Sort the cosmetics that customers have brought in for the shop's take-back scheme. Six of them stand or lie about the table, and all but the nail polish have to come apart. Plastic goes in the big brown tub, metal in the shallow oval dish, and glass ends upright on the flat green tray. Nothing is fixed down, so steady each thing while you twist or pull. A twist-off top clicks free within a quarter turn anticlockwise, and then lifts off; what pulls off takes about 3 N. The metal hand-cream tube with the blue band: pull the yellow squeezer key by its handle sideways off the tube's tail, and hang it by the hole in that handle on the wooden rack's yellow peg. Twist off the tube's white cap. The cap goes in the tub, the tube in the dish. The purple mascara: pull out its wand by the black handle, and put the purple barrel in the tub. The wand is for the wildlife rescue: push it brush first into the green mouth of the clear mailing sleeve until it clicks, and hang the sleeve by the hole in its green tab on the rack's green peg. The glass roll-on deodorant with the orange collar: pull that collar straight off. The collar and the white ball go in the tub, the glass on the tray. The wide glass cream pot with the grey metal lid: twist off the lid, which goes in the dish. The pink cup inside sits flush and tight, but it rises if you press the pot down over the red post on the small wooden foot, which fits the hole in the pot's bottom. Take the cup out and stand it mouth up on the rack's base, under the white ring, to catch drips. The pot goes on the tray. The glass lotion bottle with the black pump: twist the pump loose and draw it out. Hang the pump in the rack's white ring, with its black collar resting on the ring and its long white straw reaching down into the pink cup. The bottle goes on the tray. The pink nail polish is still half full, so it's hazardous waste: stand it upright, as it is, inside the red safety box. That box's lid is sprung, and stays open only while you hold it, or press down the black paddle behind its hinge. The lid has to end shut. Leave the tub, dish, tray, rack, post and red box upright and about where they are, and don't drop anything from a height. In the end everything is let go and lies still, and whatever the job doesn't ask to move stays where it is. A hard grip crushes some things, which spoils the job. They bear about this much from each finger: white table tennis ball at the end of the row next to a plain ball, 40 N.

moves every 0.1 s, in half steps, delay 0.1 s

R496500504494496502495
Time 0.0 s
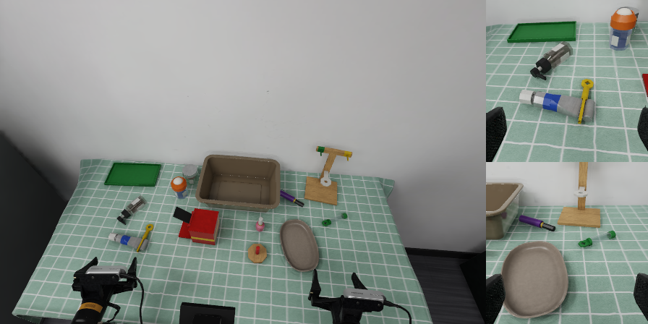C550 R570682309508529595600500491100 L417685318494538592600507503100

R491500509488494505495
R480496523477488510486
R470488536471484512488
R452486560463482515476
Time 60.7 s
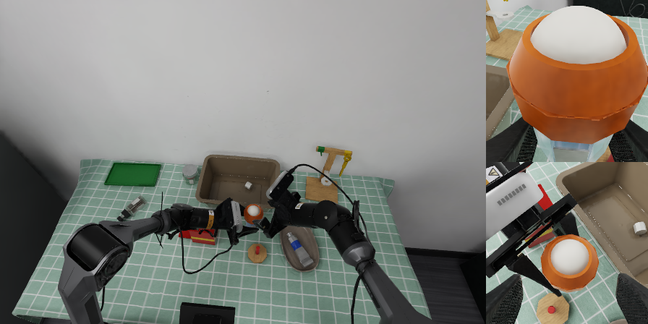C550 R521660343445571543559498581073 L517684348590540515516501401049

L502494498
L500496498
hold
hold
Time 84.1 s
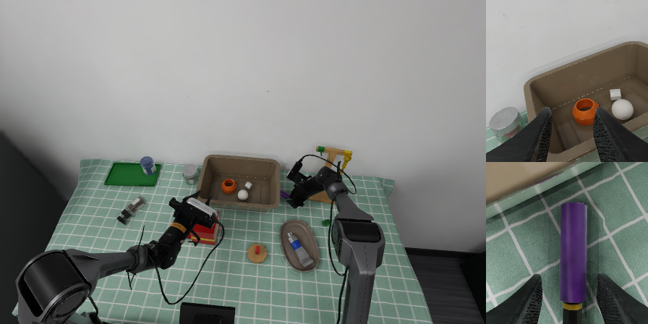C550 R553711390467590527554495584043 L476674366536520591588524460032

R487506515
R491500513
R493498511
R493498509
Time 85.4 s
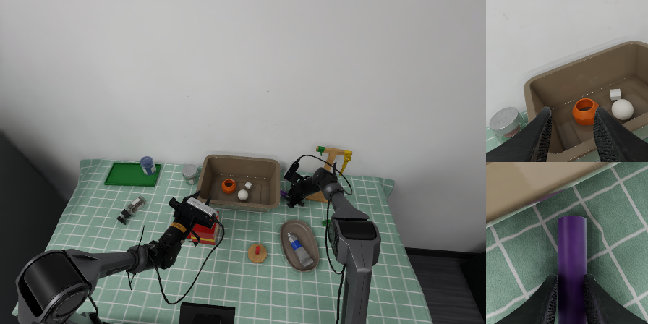C550 R551714392467590529555493583021 L476674366536520591588524460032

R500500500500500500480
R500500500500500500480
R502482498
R500464498
R508426493500510504490
R515394489501518510490
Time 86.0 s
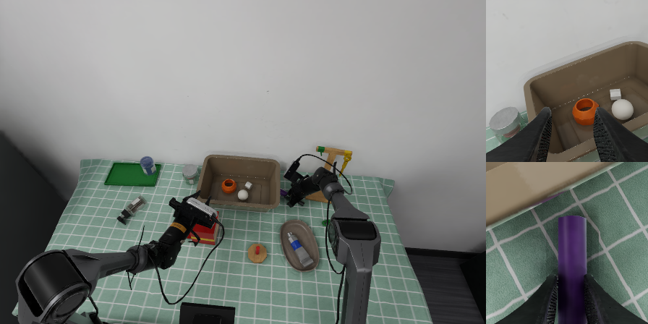C550 R551712393467589530556493582021 L476674366536520591588524460032

R515376481503538520490
R516374477504554528490
R488400475500562534490
R459422483499564536490
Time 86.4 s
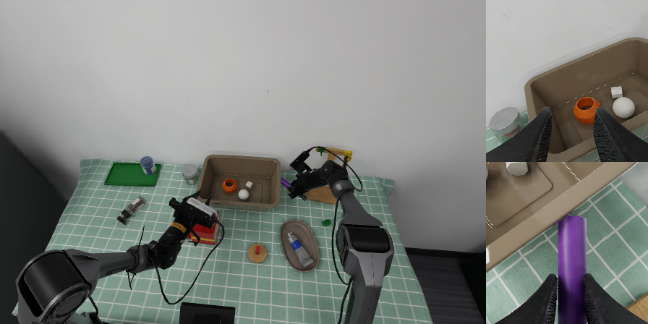C550 R551695390465586538572499570021 L476674366536520591588524460032

R421438492495564538490
R389450492491562541490
R375460493485560545490
R373468495481558545490
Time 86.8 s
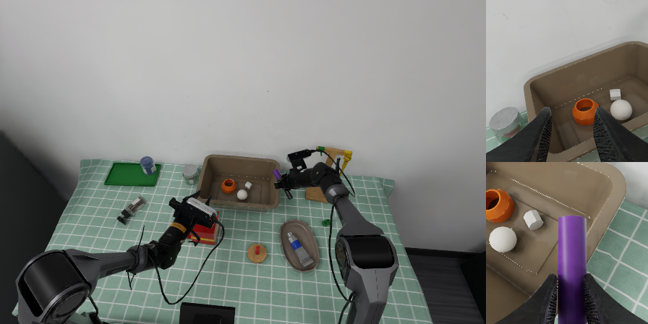C550 R539685389463580547590518539021 L476674366536520591588524460032

R369472497476558552490
R360472502474560558490
R350474505473558566490
R346478503471556572490
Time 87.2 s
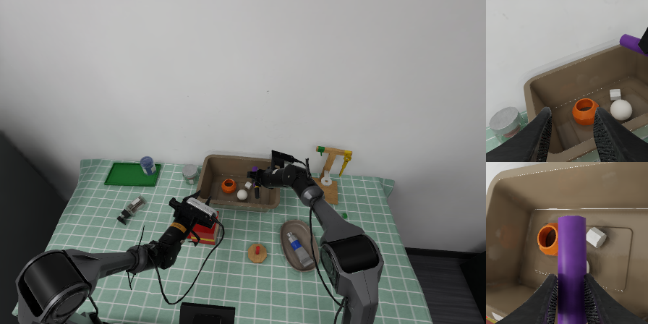C550 R516682388457575549588548504021 L476674366536520591588524460032

R358480502473548570490
R370478501475544568490
R402480503482534551490
R428482505489526539490
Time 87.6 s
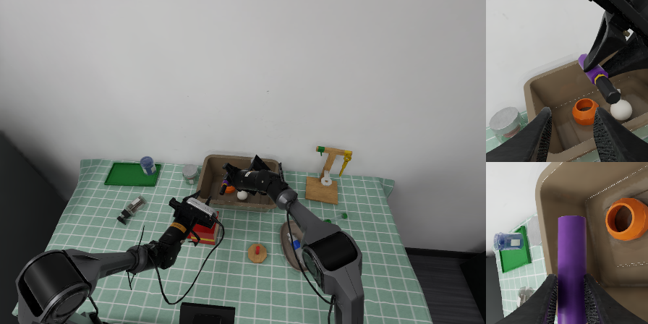C550 R492681387444565552562574473021 L476674366536520591588524460032

R462486507496516522490
R486488507499508510490
R501490508
R502490506
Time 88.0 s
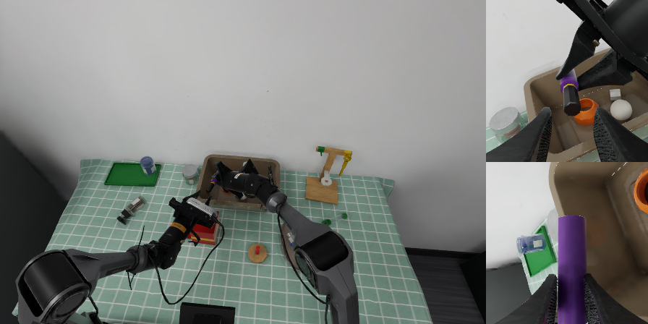C550 R485680387441560554549580464021 L476674366536520591588524460032

R502494504
R504496504
R504496502
R504498502
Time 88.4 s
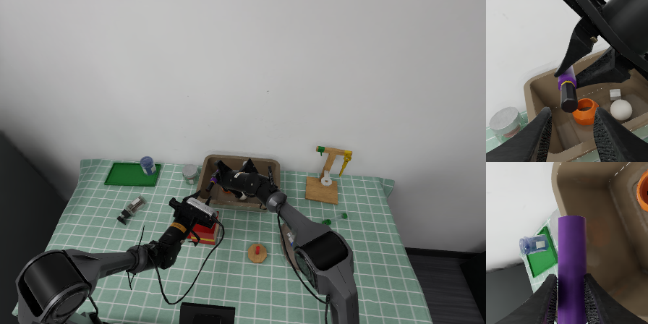C550 R485679387441560554548580464021 L476674366536520591588524460032

R502498502
hold
R502496502
hold
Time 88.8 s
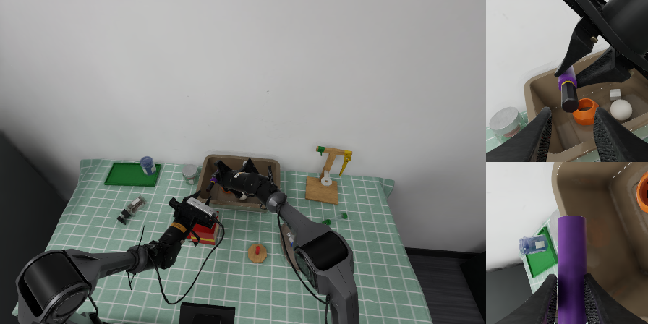C550 R485679387441560554549580465021 L476674366536520591588524460032

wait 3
L503502514502498500500
L508506528504496500500
L515508547506494500500
L516506559508494497500
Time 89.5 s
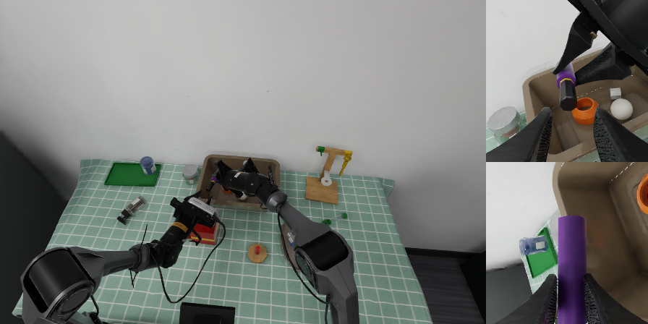C550 R485679387441560554549580465021 L477675368535521591588525460032

L514502555508494497500
L509500547506496498500
L504496532
L501494520
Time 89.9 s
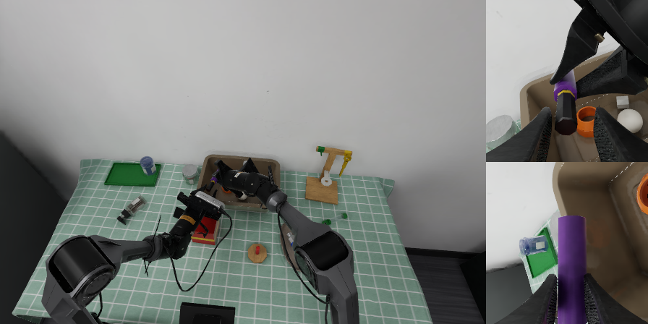C550 R485679387441560554549580465021 L480677375533519592589525463032

L501494512
L501494508
L501494508
L501494508
L500496506
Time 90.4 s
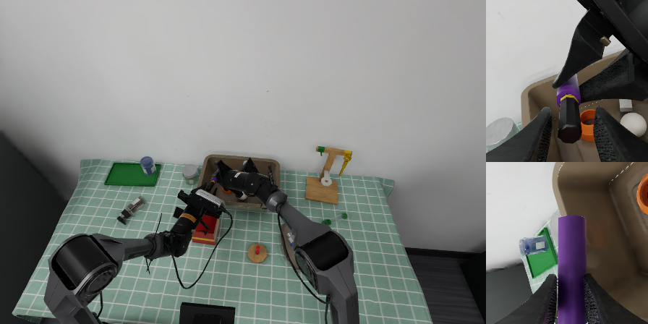C550 R485679387441560554549580465021 L480677376533518593590525463032

L500496504
hold
hold
L500498500500500500468
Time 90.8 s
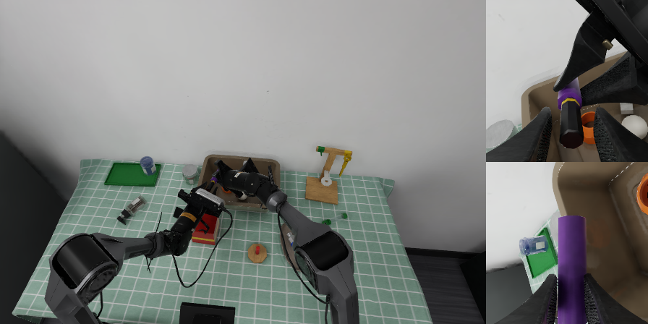C550 R485679387441560554549580465021 L480676377533518593590525463032

L500500500500500500468
L500500500500500500482
L500500500500500500486
L502500500500500500486
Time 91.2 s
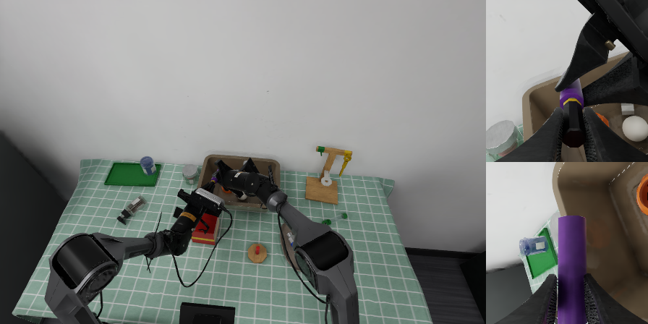C550 R485679387441560554549580465021 L480676377533517593590525464014

L502500500500500500486
R504500506502502500490 L502500498
R511498511504504500490
R516498523506506500490 L497498492
R520500531506506500490 L495498484
R521504543504504500490 L490496467
R522512553502502500490 L482494449
R517516549500500500490 L482496443
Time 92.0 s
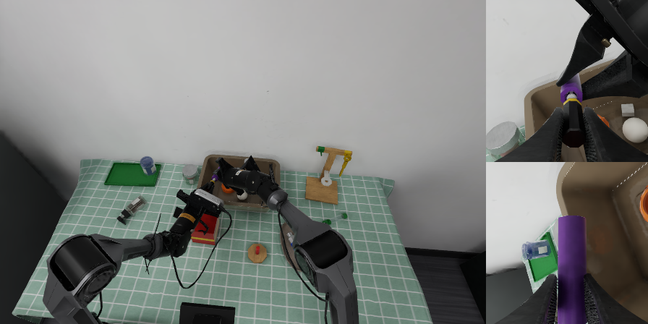C550 R487678391442559556548581466021 L479675375533516593590525464014

R509520535496496500490 L480496449
R501516520496496500490 L486498467
R498516506 L491496481
R496518498 L495496490
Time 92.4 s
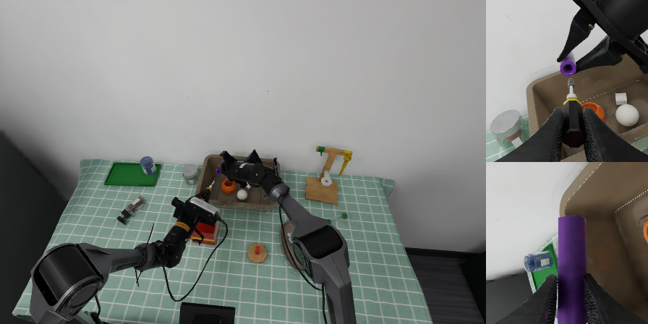C550 R489679397441558556548581466021 L477675368533518593590525463014

R496518498 L497496492
R498518498 L497496492
R498516498 L497496492
R498514498 L498496494
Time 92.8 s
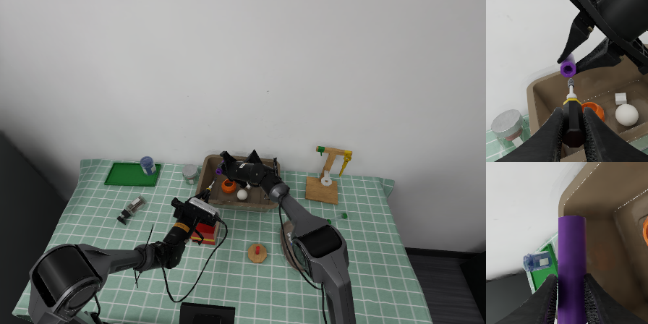C550 R489679397441559556548581466021 L477675368533517593590525463014

R498508498
hold
hold
hold
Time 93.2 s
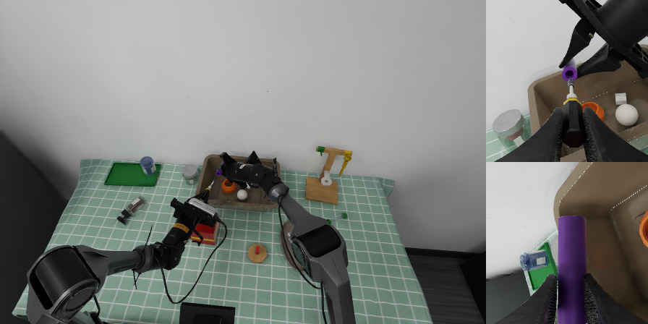C550 R488681397441559555549580466021 L476674367533517593590525464014

hold
R512504499503494490490 L505492488502508500490
R522508498506486477490 L510484475504514500490
R546516499513474455490 L522470448508526499490
R566522501520464438490 L531458430510534499490
R586530502522452418490 L543444405514546497490
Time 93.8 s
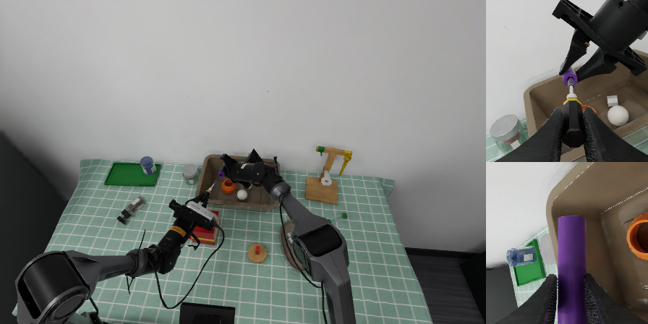C550 R492682397444565552562574474021 L477671362540514591587526458014

R598536501523446406490 L550434388516554497490
R602538501523444398490 L548442388514554497490
R604538501521442396490 L545452397514548499490
R603536505517444397490 L535468421510536501490
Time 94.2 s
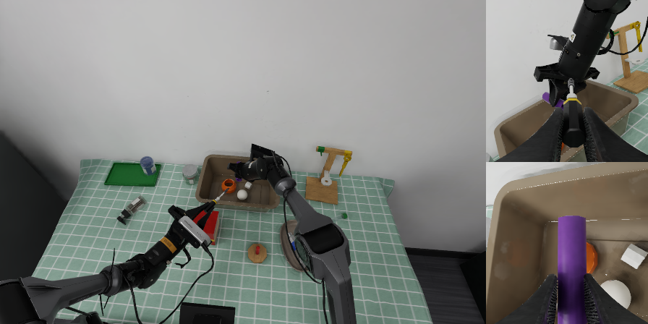C550 R506686397466581547593536505021 L484659346563504578574529439014

R599534507515444399490 L526480442506528502490
R583540508510452411490 L516494467500516502490
R569544511507460423490 L509502483498508502490
R539560513505474452490 L504508496
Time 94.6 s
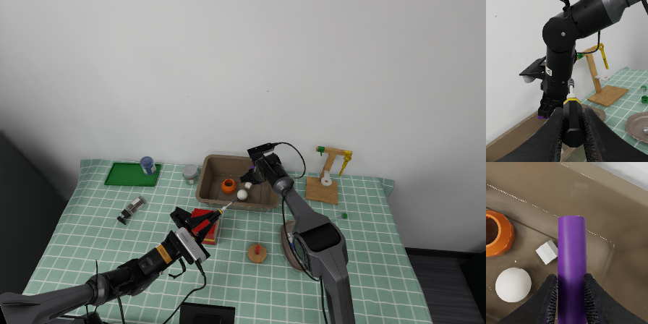C550 R521692398496588547593485535021 L488654337573499568565532431014

R521576515502484472490 L502510498
R507580514501492488490 L502510500
R501574516504496494490 L502508500
R497554512 L502508500
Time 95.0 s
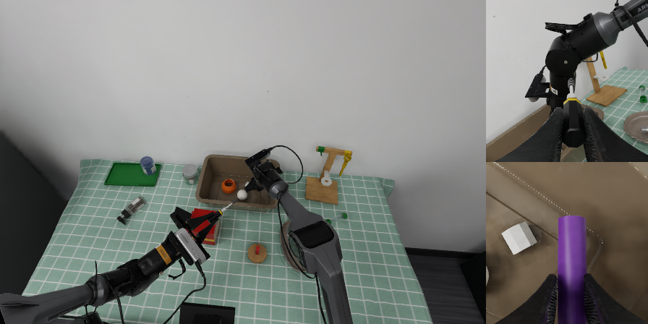C550 R525704399506588547585471544021 L488654336573500568565532431014

R497538512 L502506500
R497518508
R496508506
R496502504
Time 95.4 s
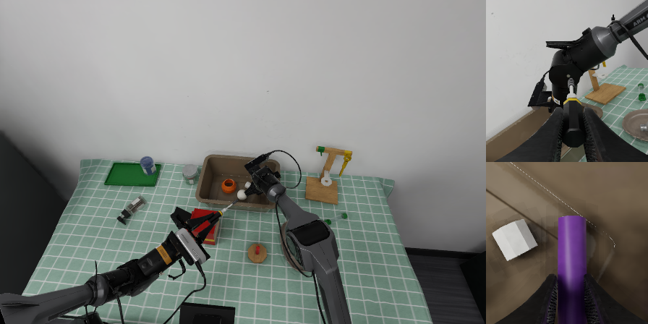C550 R525710401507588547585470544021 L488655336573501568564531430014

R496502502
R496502502
R496502502
R496500502
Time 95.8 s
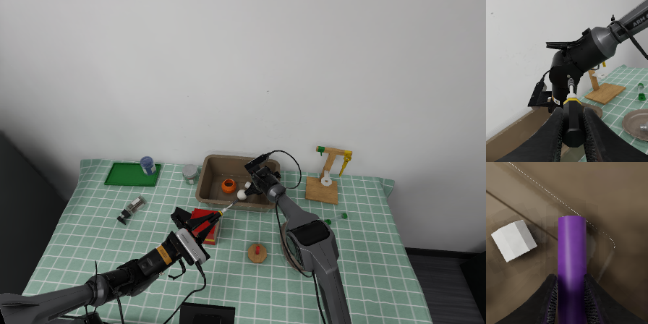C550 R525710401507588548585469544021 L488655336573501568564531430014

hold
hold
hold
hold
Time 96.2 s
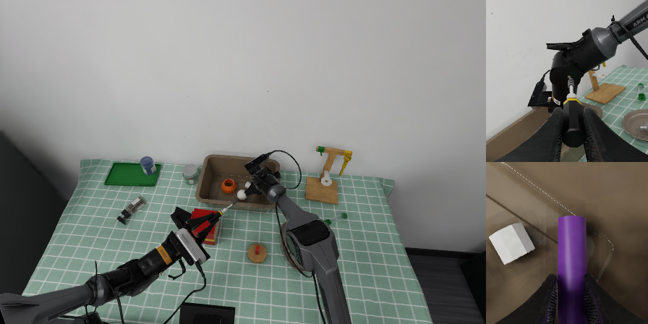C550 R525710401507587549585469543021 L488655336573501568564531430014

R498500500500500500514
R500500500500500500514
R500500500500500500512
hold
hold
